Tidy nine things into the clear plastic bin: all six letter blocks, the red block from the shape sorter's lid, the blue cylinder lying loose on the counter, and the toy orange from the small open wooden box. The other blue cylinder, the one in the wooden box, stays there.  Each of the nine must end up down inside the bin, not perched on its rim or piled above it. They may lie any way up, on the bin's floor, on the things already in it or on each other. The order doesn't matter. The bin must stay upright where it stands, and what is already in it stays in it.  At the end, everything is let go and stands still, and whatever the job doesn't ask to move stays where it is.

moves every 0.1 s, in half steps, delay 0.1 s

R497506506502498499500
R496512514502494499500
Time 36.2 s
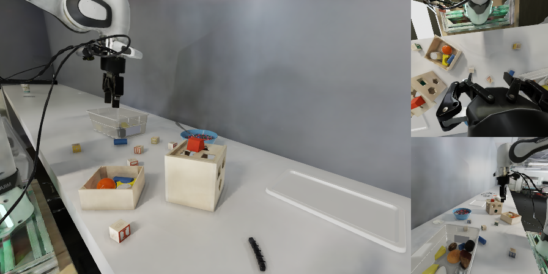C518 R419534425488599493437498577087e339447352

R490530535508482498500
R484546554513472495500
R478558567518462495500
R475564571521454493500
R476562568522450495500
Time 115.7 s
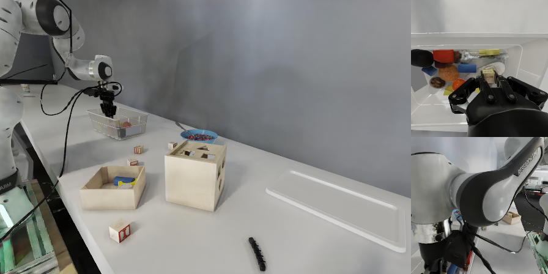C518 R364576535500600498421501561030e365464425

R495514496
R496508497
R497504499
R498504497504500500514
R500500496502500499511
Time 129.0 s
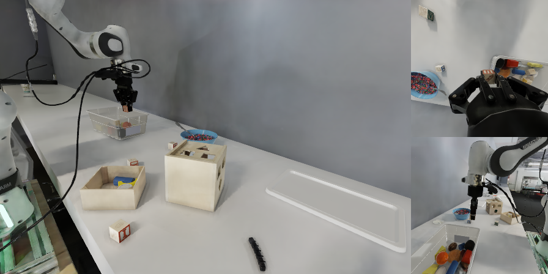C518 R408549490504600503413502550030e364444384

R448530595494520510490
R455546591494518510490
R457558588494516510490
R469550568495510507490
R474556565497508506490
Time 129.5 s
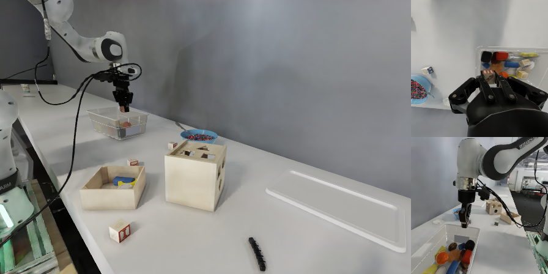C518 R400554503503600501419502558030e366446394

R476562564498506505490
R476572564498504505490
R478578560498502505490
R484564550498500505490
R488560541
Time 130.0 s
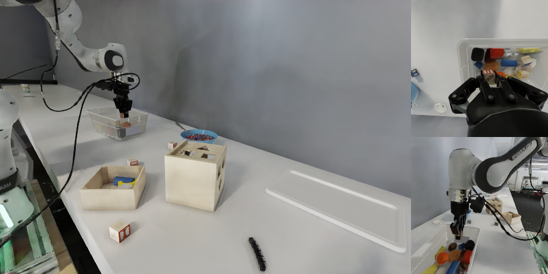C518 R396566511502600501420501560030e368450404

R492552534
R491546530
R491542525
R492536523
R492532518
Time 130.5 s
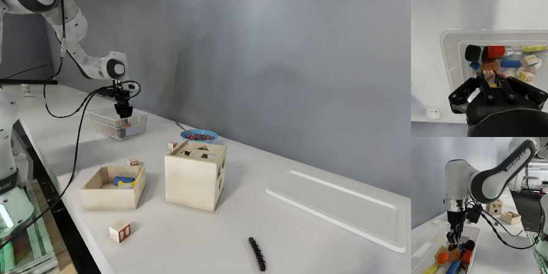C518 R395573514501600501420500560030e369453410

R493528513
R492528511
R493528508
R491530505
R493526504
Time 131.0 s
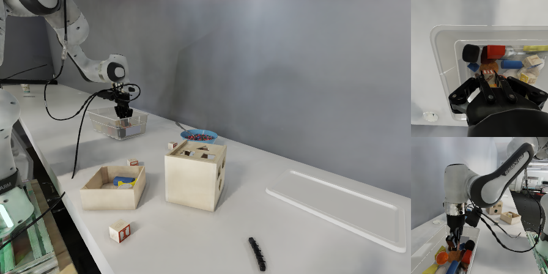C518 R394575515501600501420500560030e369454411

R493520504
R495516503
R495514503
R495514503497502502514
R495514503497502502511
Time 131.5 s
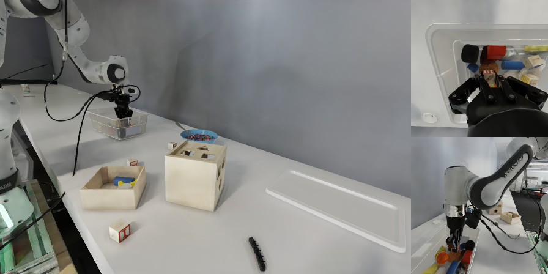C518 R394577515501600501420500560030e370455412

R496512505497500502511
R498508505498500501506
R501502506
R501500506
R502498503
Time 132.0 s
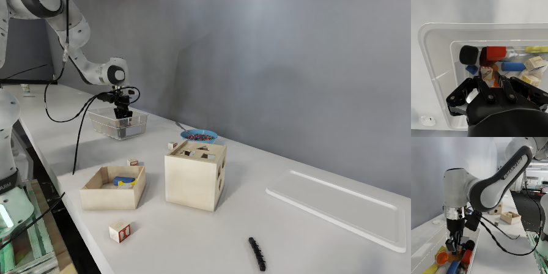C518 R393578515500600500420500560041e370455413

hold
hold
hold
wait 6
R503478498
R506456494
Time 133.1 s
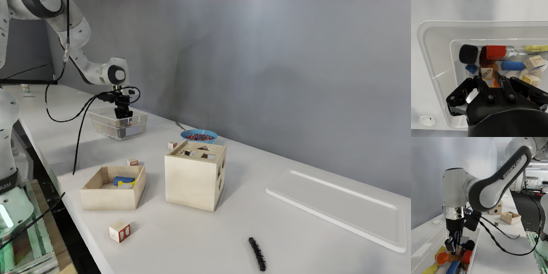C518 R393578515500600500420500561041e370455413

R514428488
R521404479
R539380460
R556366444
R564388435504496500523
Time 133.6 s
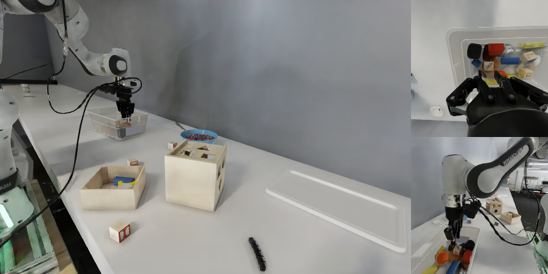C518 R399563513501600499422502562041e369452407

R567416431508494498523
R566454429513494495520
R563482424515494494510
R563498424519494489500
R566506425523492487500
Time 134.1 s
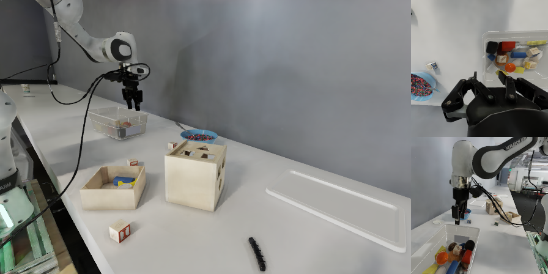C518 R414552503504600504422501562064e368447395

R566510425524492485500
R565512423525492484500
R565516423526492481500
R565518423526492481500
R563520424526492481500
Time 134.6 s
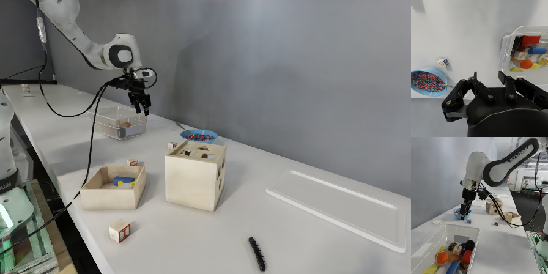C518 R427555493512598516421500562064e367445387

R563520424526492481500
R562520427526492481500
R560522428526492481500
R559522429526492481500
R560524430524494482500
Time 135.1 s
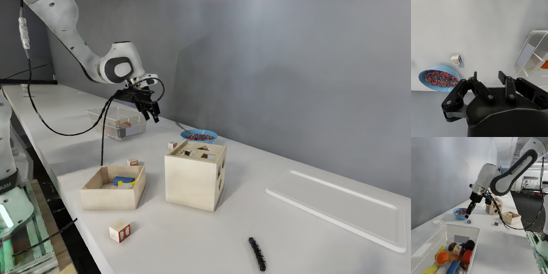C518 R443561481523592532420500560064e368444382

R557526434523494483500
R550524445519494485500
R534522458514494488500
R532522466509496488500
R529522470507496487500
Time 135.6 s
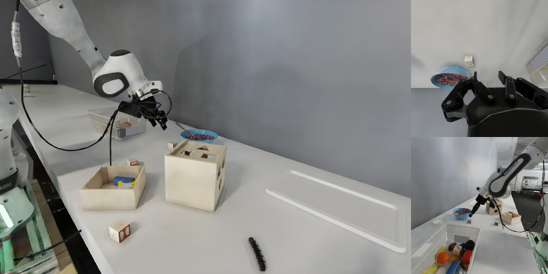C518 R452565472527586544419496558064e370444382

R535522469504496486500
R537520472501498486500
R539516476499498487500
R540522473499498487500
R541528470499498489500
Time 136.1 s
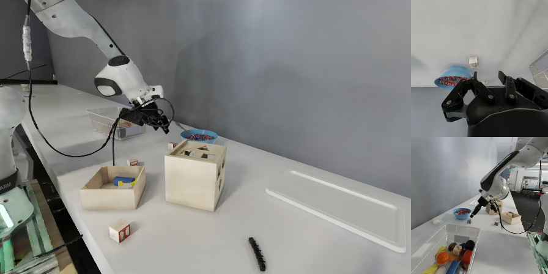C518 R455567469530582548418496557064e371445386

R540532469500500491500
R538530470498500492500
R534528470498500492500
R529524470496500493500
R527524471496500493500
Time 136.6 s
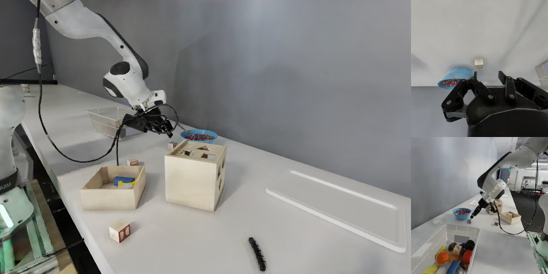C518 R460571467532580551418497557064e372447392

R525522470497500495500
R525524470497502495500
R522522470495502496500
R518518471495502496500
R513514474495502496500
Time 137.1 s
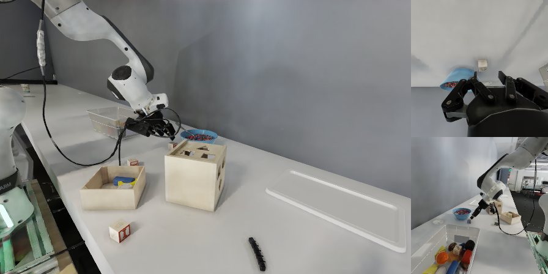C518 R462574466532580551417497556064e373447395

R511510475495502496500
R510508476495500496500
R510508476495500496500
R509508479
R505506484
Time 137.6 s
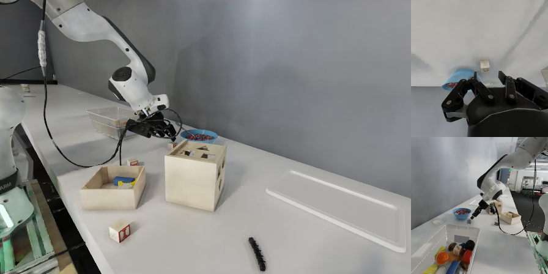C518 R463574464533579551417499556064e373448395

R500504491
R496502497
R495502498
R496500500
R496500500
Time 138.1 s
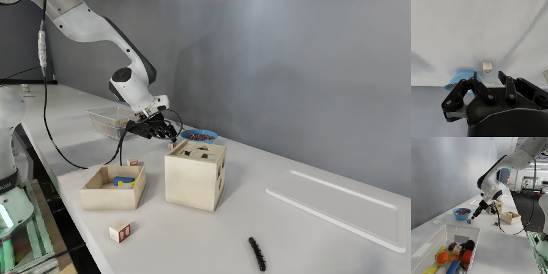C518 R464575463534580550417500556064e373448396

R496500500
R496500500
hold
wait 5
R508514514501496502490
R517530527501488502490
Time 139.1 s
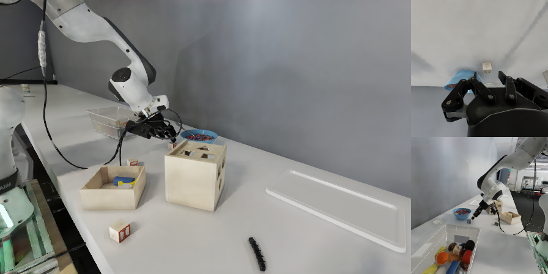C518 R464575463534580550417500556063e373448396

R526544538500488500492
R539552542499492498500
R544552537
R541550537
R534538529499498498460
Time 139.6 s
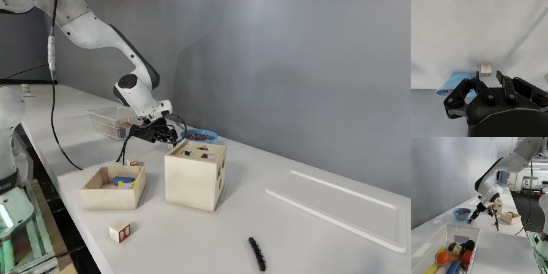C518 R466582468531580551415500553053e374452405

R529526523502498499460
R522516515502498499460
R517508511504498500460
R513504507504498500469
R508502502503498501469
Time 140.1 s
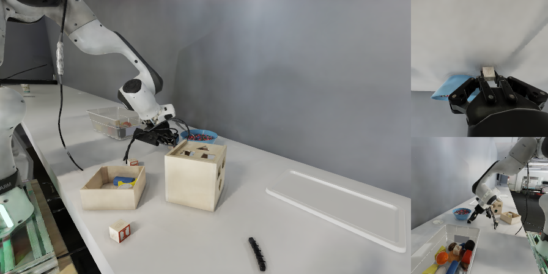C518 R467585470532581550415500553031e375454410

R496486489502498499469
R484470475
R472436454
R461404442504496500490
R462410457508494502490
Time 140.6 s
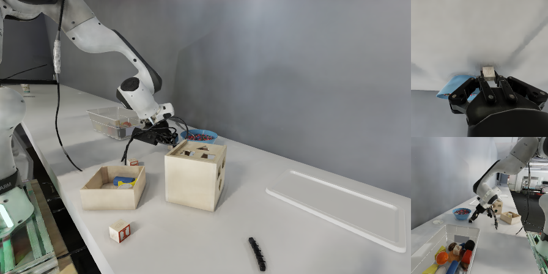C518 R467583466533582547416503554031e375453406

R467430477511496503490
R472458490509496504490
R481482495505498504490
R486494496
R492496498
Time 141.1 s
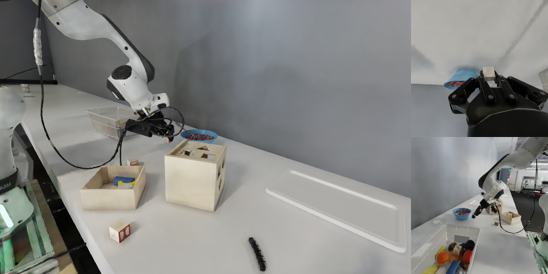C518 R463573462532580551415501553031e373447392

R496496500
R498494501
R498494501
R500496500
hold
